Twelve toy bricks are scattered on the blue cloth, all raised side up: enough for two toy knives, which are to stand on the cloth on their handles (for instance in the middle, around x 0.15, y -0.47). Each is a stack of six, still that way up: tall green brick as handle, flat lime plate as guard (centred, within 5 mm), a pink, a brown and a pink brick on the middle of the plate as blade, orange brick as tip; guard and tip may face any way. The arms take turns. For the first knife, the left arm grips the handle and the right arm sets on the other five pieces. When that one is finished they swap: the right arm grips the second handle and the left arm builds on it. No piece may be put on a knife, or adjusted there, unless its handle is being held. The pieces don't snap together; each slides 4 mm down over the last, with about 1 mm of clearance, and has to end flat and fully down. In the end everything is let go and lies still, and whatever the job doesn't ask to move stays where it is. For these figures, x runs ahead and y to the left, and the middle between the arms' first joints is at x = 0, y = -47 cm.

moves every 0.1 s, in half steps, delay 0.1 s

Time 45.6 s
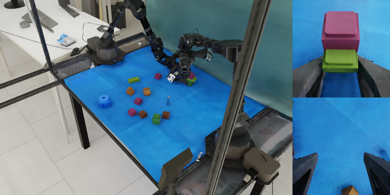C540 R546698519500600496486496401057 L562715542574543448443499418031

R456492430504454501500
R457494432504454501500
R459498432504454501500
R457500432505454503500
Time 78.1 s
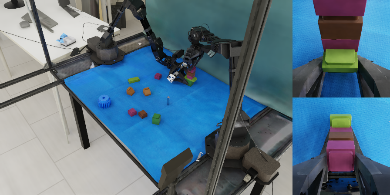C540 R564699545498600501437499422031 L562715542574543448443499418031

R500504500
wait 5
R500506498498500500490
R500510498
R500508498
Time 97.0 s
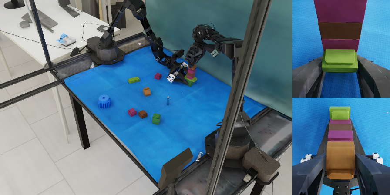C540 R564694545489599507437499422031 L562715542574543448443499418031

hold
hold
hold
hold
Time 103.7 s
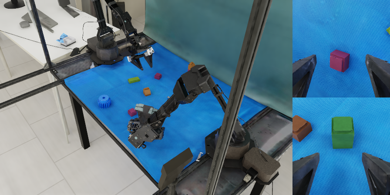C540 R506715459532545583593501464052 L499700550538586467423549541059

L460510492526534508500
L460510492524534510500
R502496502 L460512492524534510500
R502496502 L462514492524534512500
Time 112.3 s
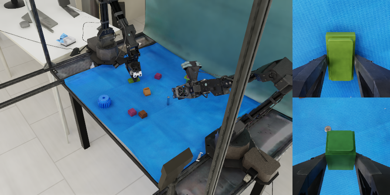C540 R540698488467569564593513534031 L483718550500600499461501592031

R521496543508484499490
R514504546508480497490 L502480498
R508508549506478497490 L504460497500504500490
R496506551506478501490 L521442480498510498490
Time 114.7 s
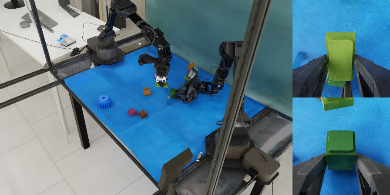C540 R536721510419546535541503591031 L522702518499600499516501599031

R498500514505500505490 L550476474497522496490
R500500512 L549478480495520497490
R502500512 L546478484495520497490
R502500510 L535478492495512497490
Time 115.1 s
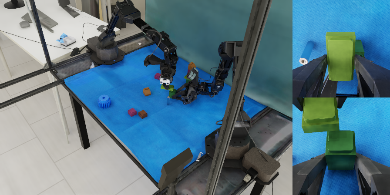C540 R535721511417544535541503591031 L529702514498600500530501595031

R502498510 L530482497497512496490
R502500510 L528484498497514496490
R502500510 L526484500497514496490
R502500510 L525484502495508495490
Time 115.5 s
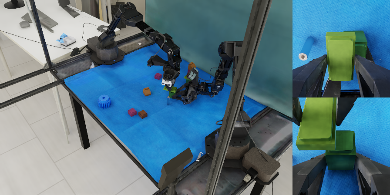C540 R535721511417544535541503591031 L531703513498600500537501593031

R502498510 L523486504495504495490
R502498510 L521486507495500495490
R502498510 L519488507
R502498510 L519486507
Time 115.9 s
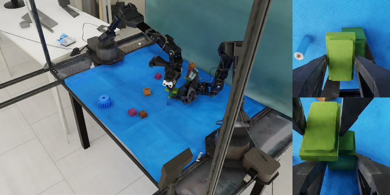C540 R535721511417544535541503591031 L533705513498600499539501592031

R502498510 L515486508
R502498510 L513484508
R502498510 L513484508
R502498510 L513484508
R502498510 L513484508
R502498510 L513484508
R502498510 L513484508
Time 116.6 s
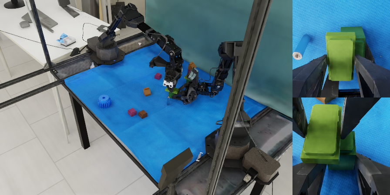C540 R535721511417544535540502591031 L534705513498600499540502592031

R504498510 L511486506
R502498510 L511484506
R502498510 L506484509
R504498510 L500486514499496496490
R504498510 L496486515
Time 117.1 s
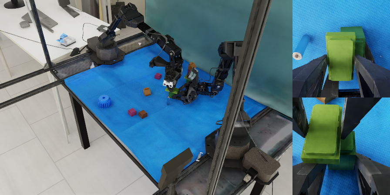C540 R535721511417544535540502591031 L534705514498600499540502592031

R504498510 L504484512498494498490
R504498510 L508484509498494498490
R504498510 L509486509498494498490
R502498510 L512488510498494498490
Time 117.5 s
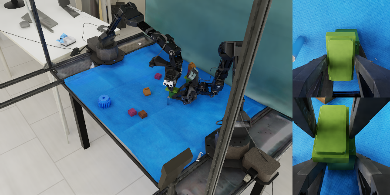C540 R535721511417544535540502591031 L534706515499600499538502592031

R502498510 L509488509498494498490
R502498510 L509488509500494498490
R504498510 L509488509500494498490
R504498510 L509486509
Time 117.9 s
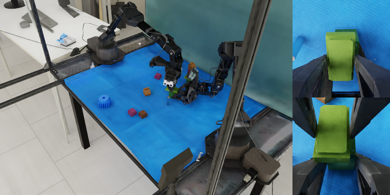C540 R535721511417544535540502591031 L534706516498600498537502593031

R504498510 L509486509
R502498510 L509488509
R504498510 L509488507
R504500510 L507490505
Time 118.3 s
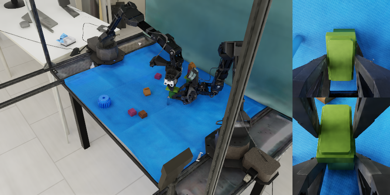C540 R535721511417544535540502591031 L535706517499600499536502593031

R502498510 L499492496
R501500508 L493492493
R501500508 L495494495
R501500508 L495496493
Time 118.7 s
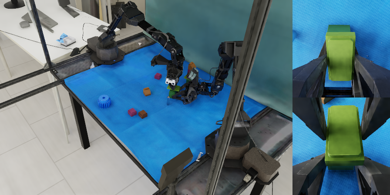C540 R536721511417544536541502591031 L536705517499600498535502594031

R501500508 L493500495
R501500508 L495500493
R501500508 L495502495
R501500508 L495502495
R501498508 L495500495
R501500508 L497500496
R501500508
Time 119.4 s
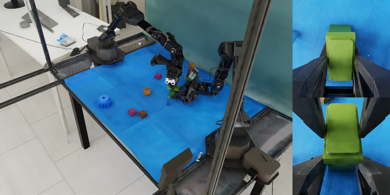C540 R536721511417544536541502591031 L536704517499600498535502594031

R501500508
R501500508
R501498508
R501500508 L498502500
R501500508 L494506499500502500490
R501500508 L494508501
R501498508 L496508501
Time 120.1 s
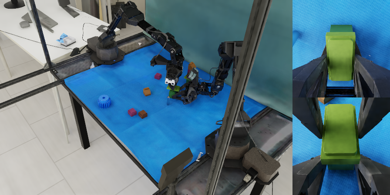C540 R536721511417544536541502591031 L535705517500600498535502593031

R501500508 L496508501
R501500508 L496508503
R501500508 L496510503
R501498508 L496512503
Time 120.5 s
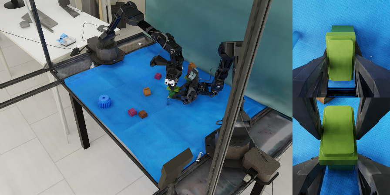C540 R536721511417544536541502591031 L535705517500600498536502593031

R501500508 L497514505
R501500508 L494514503
R501500508 L494514503
R501498508 L496516503
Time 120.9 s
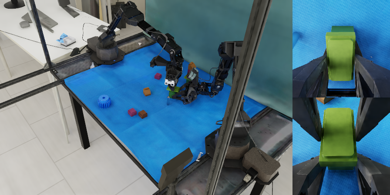C540 R536721511417544536541502591031 L535706516500600497536502593031

R501498508 L497514505
R501500508 L494514503
R501500508 L494514503
R501500508 L494514503
R501498508 L497514505
R501498508 L494512503
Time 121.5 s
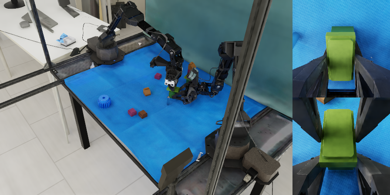C540 R536721511417544536541502591031 L535706517500600497536502593031

R501500508 L496512503
R501500508 L498508500
R501498508 L498506502
R501500508
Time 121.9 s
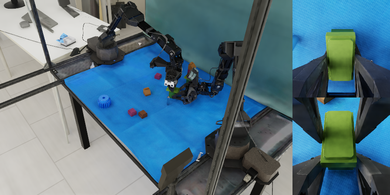C540 R536721511417544536541502591031 L535707517500600498536502593031

R501500508
R501500508
R501500508
R501498508 L500504502
R501498508 L503502504
R501500508 L503508504
R501500508 L501514506502502502490
R501498508 L501512506
R501498508 L501512506
R501500508 L501512504
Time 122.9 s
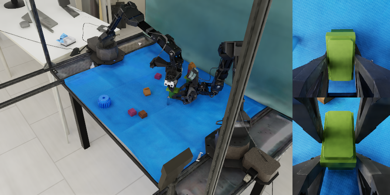C540 R536721511417544536541502591031 L535707517500600498537502593031

R501500508 L501512504
R501498508 L501512504
R501498508 L501512504
R501498508 L501512504
R501500508 L501512504
R501498508 L501504504500498500490
R501498508 L502488498
R501498508 L502490500
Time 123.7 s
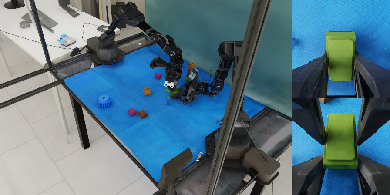C540 R536722511417544536541502591031 L535708517499600499537501593031

R501500508 L502490500
R501500508 L502490500
R501498508 L502490500
R501498508 L502490500
R501500508 L502490500
R501498508 L502490500
R501500508 L502492500
R501500508 L502492500
R501498508 L502492500
R501498508 L502492498
R501500508 L502492498
R501498508 L502492500
R501498508 L502496498
R501500508
R501500508
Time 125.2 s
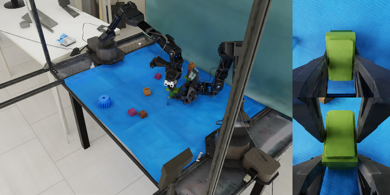C540 R536722511417544536541502591031 L535707517499600499537502593031

R501498508
R501500508 L504500499498498498490
R501498508
R501498508 L502506500
R501500508 L498512502502498502490
R501498508 L499512504
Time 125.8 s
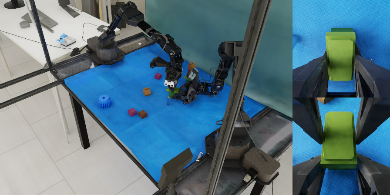C540 R536722511417544536541502591031 L535707517500600498536502593031

R501498508 L498510502
R501500508 L500512502
R501500508 L500510502
R501500508 L498510502
R501498508 L500510502
R501498508 L500510500
R501500508 L500510500
R501500508 L500508500
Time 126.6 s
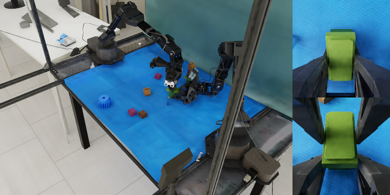C540 R536722511417544536541502591031 L535708517500600498536501593031

R501498508 L500506500
R501498508
R501500508
R501500508 L502500500500500500518
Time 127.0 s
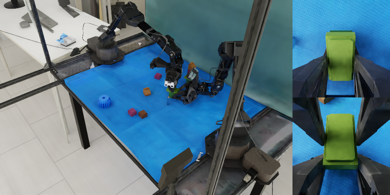C540 R536722511417544536541502591031 L535708517500600499536501593031

R501500508 L502498500500500500518
R501498508 L502496500500500500523
R501498508 L502492500500500500512
R501500508 L500476500500500500506
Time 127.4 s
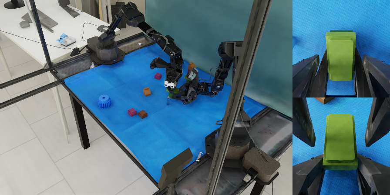C540 R536722511417544536541502591031 L535708517499600499536501593057

R501498508 L500460502
R501500506 L500444502
R501500508 L502432502
R501498508 L495428519495490497500
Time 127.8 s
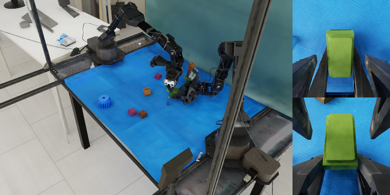C540 R536722511417544536541502591031 L535704517498600500536500593057

R501498508 L488434538495480497500
R501500508 L481454556497468496500
R501500508 L480472566497460496500
R501498508 L476488565498458498500
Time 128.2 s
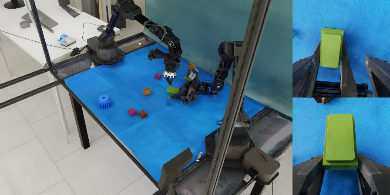C540 R536722511417544536541502591031 L531697524499600499519502598057

R501498508 L476494565500458498500
R501498508 L476500563500458498500
R501498508 L476502565500458498500
R501498508 L476506565500460498500
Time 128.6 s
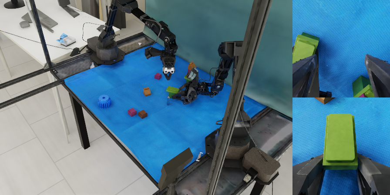C540 R536722511417544536541502591031 L527698533499600499492501600057

R501498508 L476508565500460498500
R501498508 L476510563500458498500
R501500506 L477510560500458498500
R501498508 L477510558500458500500
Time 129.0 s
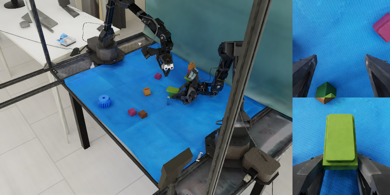C540 R536722511417544536541502591031 L523700543500600499466502594057

R501498508 L479510556500458500500
R501498508 L480512552500458500500
R501498508 L481512548500460500500
R501498508 L482514541500460500500
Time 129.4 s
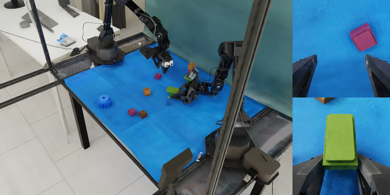C540 R536722511417544536541502591031 L520702550501600499442501582057

R501498508 L484514537500460500500
R501498508 L488510524500474500500
R501498508 L489512520500474500500
R501498508 L491514518500472500500
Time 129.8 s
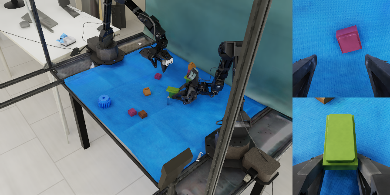C540 R536722511417544536541502591031 L519704554501600499427501568057

R501500508 L493514517500474500500
R501498508 L494514513500474500500
R501498508 L494516511500470500500
R501498508 L495514509500474500500
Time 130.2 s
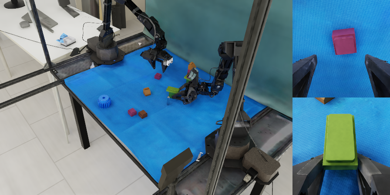C540 R536722511417544536541502591031 L518707555502600499416502554057

R501498508 L495516509500484502500
R501500508 L495518509500490502500
R501498508 L495516507
R501498508 L493514507
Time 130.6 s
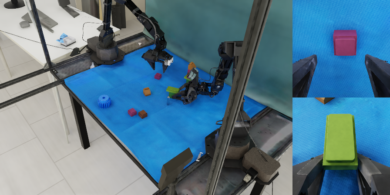C540 R536722511417544536541502591031 L519708555502600498412503548057

R501498508 L493512507
R501498508 L493512507
R501498508 L493512507
R501498508 L493512507
R501498508 L495506507
